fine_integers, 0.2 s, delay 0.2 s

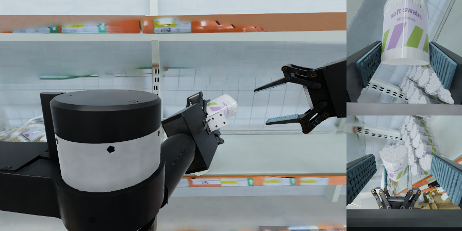R 459 -210 227, 66 63 -41, -21 -37 -91, 70. L 503 -100 192, 91 -41 -4, -23 -42 -88, 58. Base. Camera 93 0 318, 95 -1 -30, -1 -100 0
45902,-21031,22664,-19226,6870,-6025,7016,50340,-9971,19235,-14658,13534,-18098,5784,0,0,0

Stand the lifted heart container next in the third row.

45903,-21031,22663,-19232,6873,-6021,7282,48402,-13022,18635,-13680,14194,-18223,5294,-2,0,6
